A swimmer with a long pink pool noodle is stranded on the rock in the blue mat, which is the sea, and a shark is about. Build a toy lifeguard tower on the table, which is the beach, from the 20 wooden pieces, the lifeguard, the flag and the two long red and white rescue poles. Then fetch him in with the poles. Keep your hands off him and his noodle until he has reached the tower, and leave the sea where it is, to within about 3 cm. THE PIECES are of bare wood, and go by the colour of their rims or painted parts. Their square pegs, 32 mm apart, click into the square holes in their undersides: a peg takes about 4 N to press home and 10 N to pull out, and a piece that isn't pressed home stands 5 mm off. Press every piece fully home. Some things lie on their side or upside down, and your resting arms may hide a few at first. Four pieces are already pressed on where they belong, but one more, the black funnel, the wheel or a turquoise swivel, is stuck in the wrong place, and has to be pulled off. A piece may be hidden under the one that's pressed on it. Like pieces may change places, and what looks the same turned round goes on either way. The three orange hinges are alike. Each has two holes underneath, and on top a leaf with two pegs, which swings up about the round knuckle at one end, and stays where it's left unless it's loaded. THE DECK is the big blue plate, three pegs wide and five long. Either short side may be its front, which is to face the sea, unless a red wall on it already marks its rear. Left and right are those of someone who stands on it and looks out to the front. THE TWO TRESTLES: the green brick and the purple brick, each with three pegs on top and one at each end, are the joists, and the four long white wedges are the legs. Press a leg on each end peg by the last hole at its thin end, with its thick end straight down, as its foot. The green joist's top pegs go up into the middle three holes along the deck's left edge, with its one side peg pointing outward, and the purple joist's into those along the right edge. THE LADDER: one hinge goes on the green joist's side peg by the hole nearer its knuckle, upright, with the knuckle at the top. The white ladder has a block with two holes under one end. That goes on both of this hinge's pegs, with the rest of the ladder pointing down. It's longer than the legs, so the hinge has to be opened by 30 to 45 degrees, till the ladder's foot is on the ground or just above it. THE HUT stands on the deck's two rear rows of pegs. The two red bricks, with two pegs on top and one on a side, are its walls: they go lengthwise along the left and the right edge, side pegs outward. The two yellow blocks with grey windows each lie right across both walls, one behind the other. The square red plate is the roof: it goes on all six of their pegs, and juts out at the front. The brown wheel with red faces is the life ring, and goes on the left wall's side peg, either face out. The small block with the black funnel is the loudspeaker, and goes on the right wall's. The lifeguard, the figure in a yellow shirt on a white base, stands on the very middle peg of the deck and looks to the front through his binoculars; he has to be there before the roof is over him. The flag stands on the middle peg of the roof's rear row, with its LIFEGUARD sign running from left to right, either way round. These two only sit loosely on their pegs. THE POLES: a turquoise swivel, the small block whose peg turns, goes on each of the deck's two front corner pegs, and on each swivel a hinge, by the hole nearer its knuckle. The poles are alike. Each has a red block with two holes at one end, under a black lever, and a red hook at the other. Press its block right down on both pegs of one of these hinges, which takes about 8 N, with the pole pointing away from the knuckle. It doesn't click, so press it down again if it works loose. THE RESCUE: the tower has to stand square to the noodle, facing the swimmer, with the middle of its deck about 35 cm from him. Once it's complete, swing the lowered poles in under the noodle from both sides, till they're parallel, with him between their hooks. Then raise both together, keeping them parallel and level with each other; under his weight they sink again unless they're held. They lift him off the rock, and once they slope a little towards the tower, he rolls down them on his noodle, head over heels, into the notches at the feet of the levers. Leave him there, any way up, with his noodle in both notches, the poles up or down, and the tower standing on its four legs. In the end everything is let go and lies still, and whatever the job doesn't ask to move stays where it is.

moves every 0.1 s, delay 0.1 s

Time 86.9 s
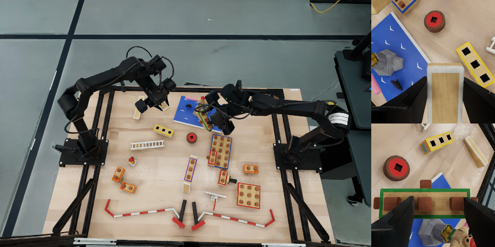C565 R523718360429570510452442565045 L478715371539588474423516438031

R485496498506494502490 L505490497494495498490
R484496498506494502490 L506489497495495497490
R485497498505494501490 L506491497495495497490
R485497498505495501490 L506491496494495497490
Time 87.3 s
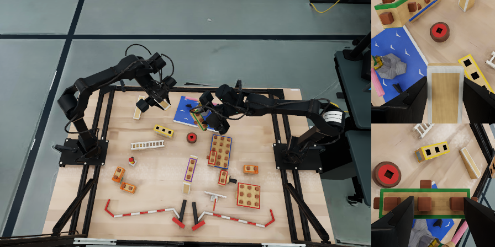C565 R517718360427568509447436556045 L480711370543585471428513431031

R486497498505495502490 L506491496494496498490
R488498497504496502490 L505493496495496498490
R489499498504496501490 L505493497496496498490
R489499498504496501490 L504495497496497499490
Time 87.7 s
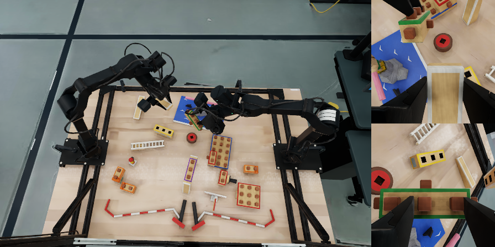C565 R512717359426566508445433549045 L482708369548582467433510426031

R490498498503496501490 L504494498497497498490
R492498498503497501490 L504495497497497499490
R495498500 L502496498
R496499499502499501490 L503499498
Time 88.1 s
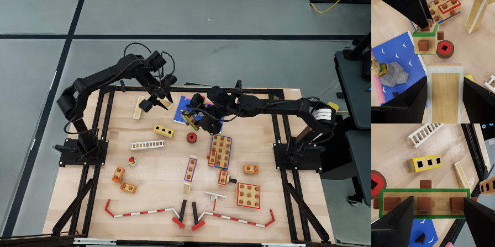C565 R508717358425565507443430544045 L484706368550580466437507423031

R495500499502498501490 L504502498499500499490
R495499499 L505503498
R495499499501498501490 L504503498
R495498499502498501490 L503502498499499499490
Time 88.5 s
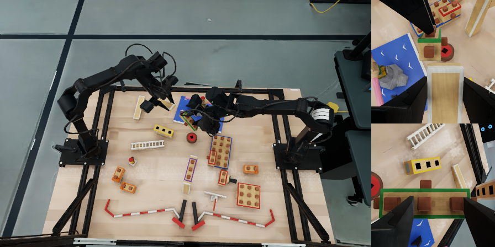C565 R507717358424565506443429541045 L485707367551579465437507423031

R495499499 L503502498
R495498499502499501490 L504503497
R495499499 L504502497499499500490
R496499499502498501490 L504502497
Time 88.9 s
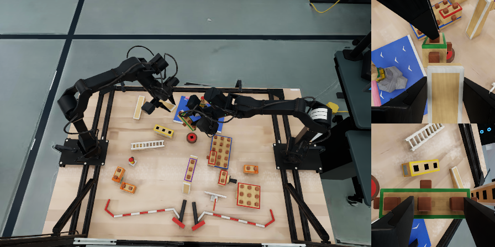C565 R505717357423564506443428539045 L487708366552578465437507422031

R496499499 L503502498
R496498499502498501490 L503502498499499500490
R495499499 L504502498
R495498499501499501490 L504503498498499500490
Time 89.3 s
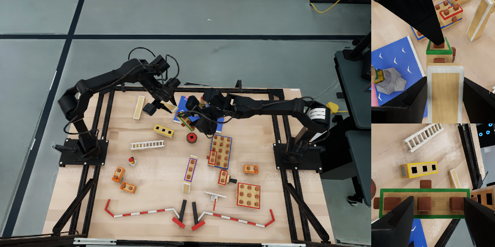C565 R503717357423563506442427536045 L488709365552578465438506421031

R497498500 L503501498
hold
hold
hold
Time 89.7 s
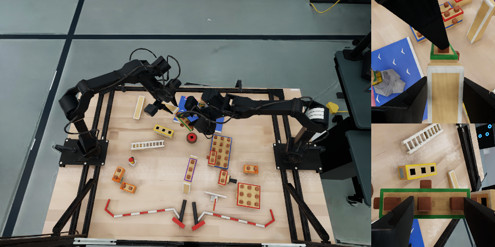C565 R502717356423563505442426535045 L489709365552577464439505421031

hold
L500500499500501498490
L500502499500501497490
L501503498
L503503499
L503502498
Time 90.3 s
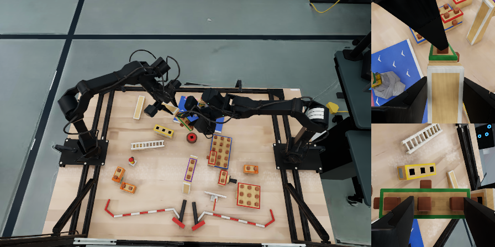C565 R502717356422563505442426535045 L489710364554576463438506421031

L502503499
L502504499
L503503499
L503504498
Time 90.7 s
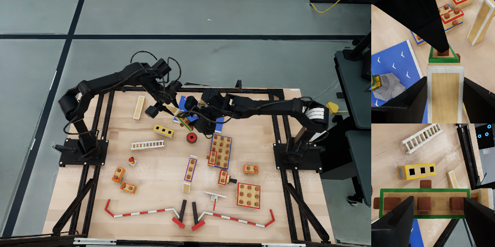C565 R502717357422563505442426535045 L490711363554576463438506422031

L503504499
L501502499
L501502499
hold
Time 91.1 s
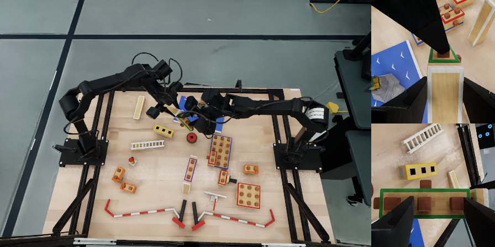C565 R502717356423563505442426535045 L491712363554576464438506421031

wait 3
L501501499
L503503498
R499497500501500501490 L503504498500500501490
R499494501 L501503499
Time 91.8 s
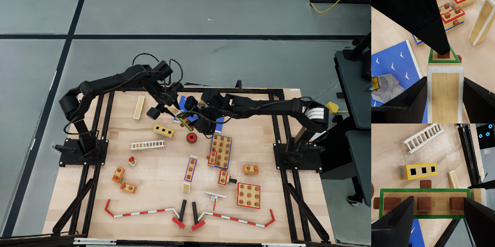C565 R502717356423563505442426535045 L491713363554576464438506421031

R498493502501500502490 L500503499
R498492502 L500503498500501501490
R498492501501500503490 L500504497
R497489502501500504490 L501504498
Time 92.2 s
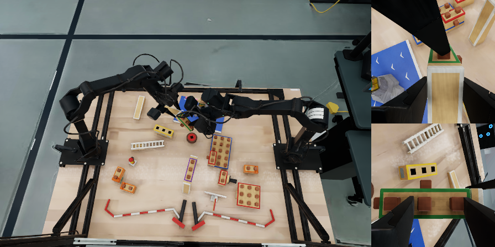C565 R502717356423563505442427535045 L492713363554576464439506421031

R497490502501500503490 L500504498
R498490502 L500503498
R498490502501501503490 L500503498
R498493501 L500503499
